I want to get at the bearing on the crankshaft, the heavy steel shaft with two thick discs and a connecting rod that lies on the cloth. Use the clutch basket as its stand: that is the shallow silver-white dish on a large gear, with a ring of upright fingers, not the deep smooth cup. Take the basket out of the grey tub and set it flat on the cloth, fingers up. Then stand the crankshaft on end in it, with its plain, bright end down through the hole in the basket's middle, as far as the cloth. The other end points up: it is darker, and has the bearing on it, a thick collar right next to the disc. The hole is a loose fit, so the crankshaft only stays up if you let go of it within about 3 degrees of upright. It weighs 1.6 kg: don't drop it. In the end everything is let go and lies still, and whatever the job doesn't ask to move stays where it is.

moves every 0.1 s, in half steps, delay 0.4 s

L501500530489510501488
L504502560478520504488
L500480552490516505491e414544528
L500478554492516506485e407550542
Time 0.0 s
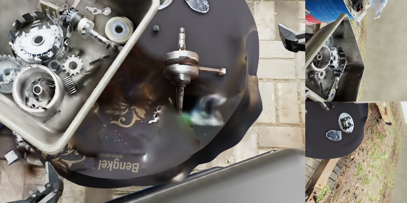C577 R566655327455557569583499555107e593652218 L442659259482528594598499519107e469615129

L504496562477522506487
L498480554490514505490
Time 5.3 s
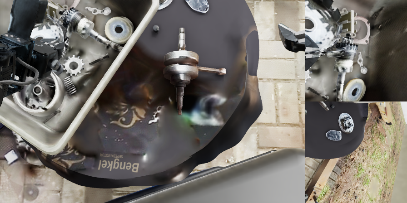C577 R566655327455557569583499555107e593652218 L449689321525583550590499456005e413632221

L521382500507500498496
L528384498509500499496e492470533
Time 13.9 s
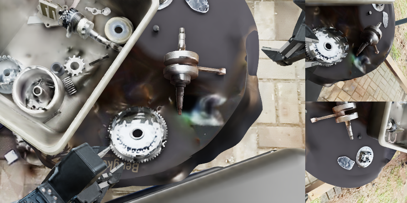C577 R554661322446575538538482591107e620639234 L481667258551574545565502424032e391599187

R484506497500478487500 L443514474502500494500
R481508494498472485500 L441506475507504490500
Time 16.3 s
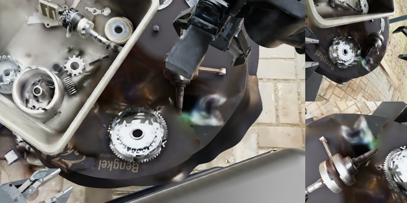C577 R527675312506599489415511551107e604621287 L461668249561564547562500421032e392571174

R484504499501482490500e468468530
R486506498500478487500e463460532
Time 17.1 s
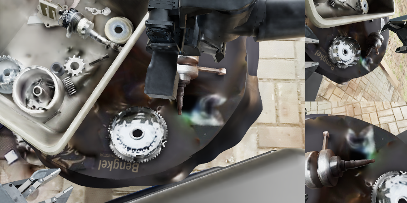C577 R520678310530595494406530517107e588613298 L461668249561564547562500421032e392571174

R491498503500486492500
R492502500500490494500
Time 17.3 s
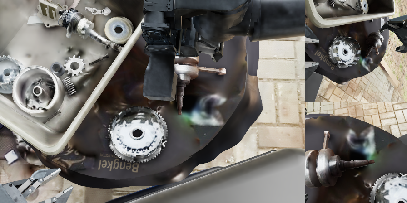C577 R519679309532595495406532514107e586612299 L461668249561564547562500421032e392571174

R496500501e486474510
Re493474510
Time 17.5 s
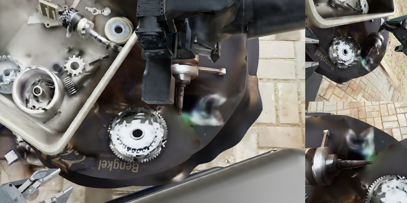C577 R518679309534594496407534509107e583608301 L461668249561564547562500421032e392571174

R502496507
hold
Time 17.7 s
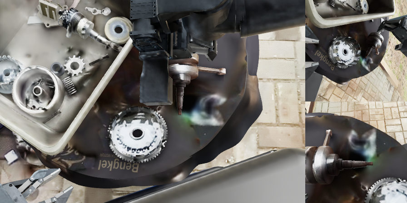C577 R517679309537593498407537505107e580607302 L461668249561564547562500421032e392571174

hold
hold
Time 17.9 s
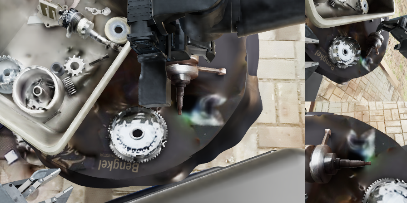C577 R517679309538593498407538504107e579606303 L461668249561564547562500421032e392571174

hold
R497522501
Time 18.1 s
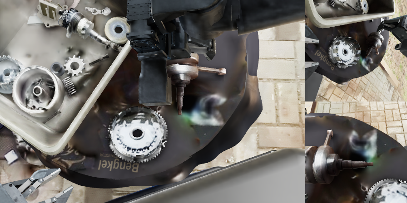C577 R517679310538593498408538504107e579604303 L461668249561564547562500421032e392571174

R495546503
R500558500500498500495
R503558497498498499495e480498502
R507550498498500499492e482490505
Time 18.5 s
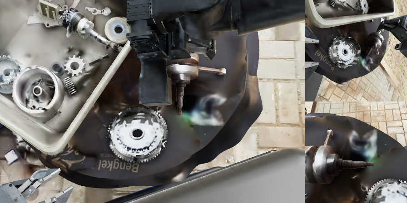C577 R517680310538593499407538504107e579605303 L461668249561564547562500421032e392571174

R510536507503500497494
R508524507503500499495
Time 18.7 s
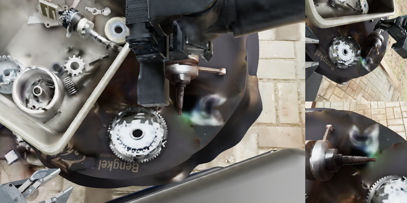C577 R516684310537593499407537504106e577606303 L461668249561564547562500421032e392571174

R506520500
R504512499500500500460
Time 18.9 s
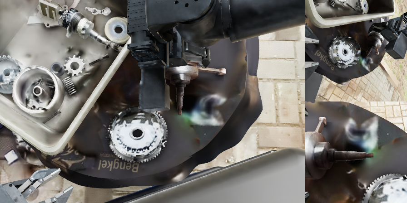C577 R517690309537593498407537503102e576606303 L461668249561564547562500421032e392571174

R504506499498500499460e495492503
R502502501500500500460e495492503
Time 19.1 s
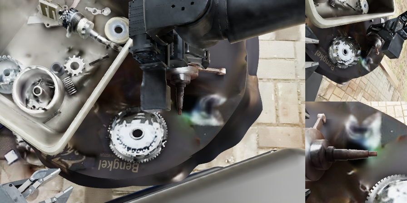C577 R517693310537593499407537503098e575606303 L461668249561564547562500421032e392571174

R501500503500500500460
R501500503500500500460
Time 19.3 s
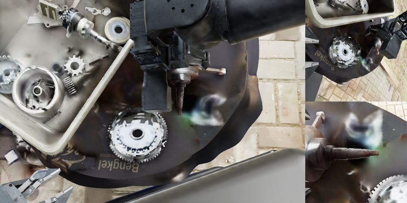C577 R518695310537593499407537504092e574606303 L461668249561564547562500421032e392571174

R501500503500500500460
R500482500
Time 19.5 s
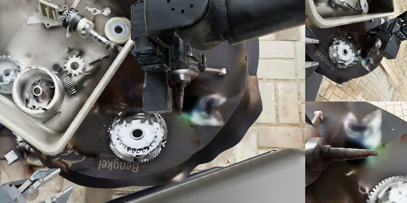C577 R518695309537593498407537503074e574606303 L461668249561564547562500421032e392571174

R501464498497504501490
R500446494491510510490
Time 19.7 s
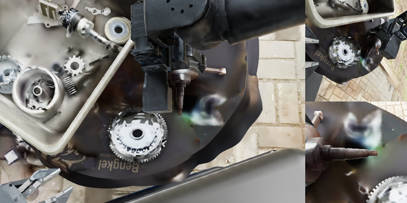C577 R518695309537593498407537503075e574606303 L461668249561564547562500421032e392571174

R494432500488514517490
R493426502483518522490e548458507
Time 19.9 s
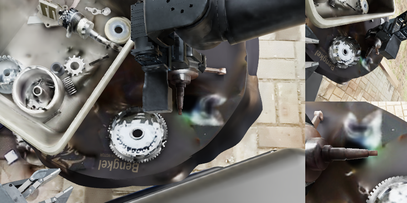C577 R518695309537593498407537503075e574606303 L461668249561564547562500421032e392571174

R496426501480520523490e551460503
R497448510491512514490
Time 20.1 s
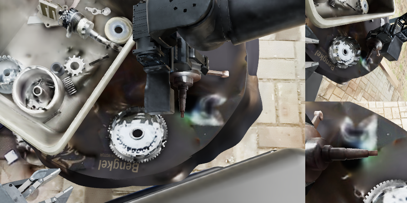C577 R519693307537593495407537504075e576605303 L461668249561564547562500421032e392571174

R494472513500504506490
R492486506
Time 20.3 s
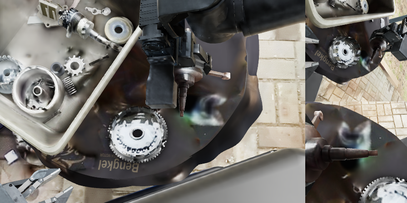C577 R519688306531594487405532507075e581602303 L461668249561564547562500421032e392571174

R492488504
R492488504
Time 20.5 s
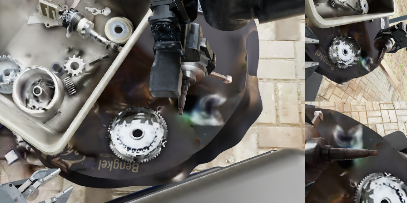C577 R519682306524595479404527511075e585599304 L461668249561564547562500421032e392571174

R492488504
R493490502
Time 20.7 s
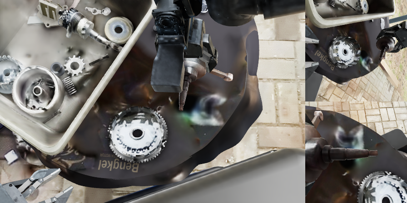C577 R520681306523595479404526512075e586599304 L461668249561564547562500421032e392571174

R495494503
R497496501
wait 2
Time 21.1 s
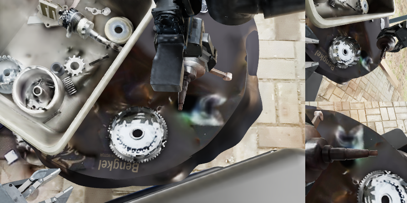C577 R519680306522595479404525512075e586599304 L461668249561564547562500421032e392571174

hold
hold
